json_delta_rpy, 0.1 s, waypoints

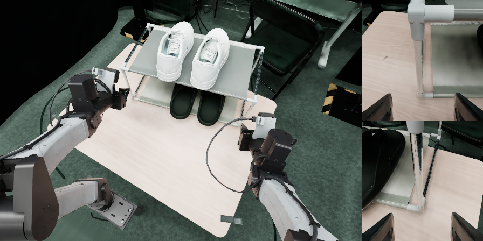R 441 -90 115, 79 39 -47, 44 -90 -1, 53. L 336 385 146, 85 21 -49, 24 -97 0, 56. Camera 66 -26 713, 41 23 -88, 49 -87 0

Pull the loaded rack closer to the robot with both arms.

{"right": {"position": {"x": -0.7, "y": 4.8, "z": 17.5}, "rotation": {"roll": 0.7, "pitch": -1.7, "yaw": 1.3}, "grip": 0.53}, "left": {"position": {"x": 2.5, "y": 4.1, "z": -5.7}, "rotation": {"roll": 0.7, "pitch": -2.1, "yaw": -1.9}}}
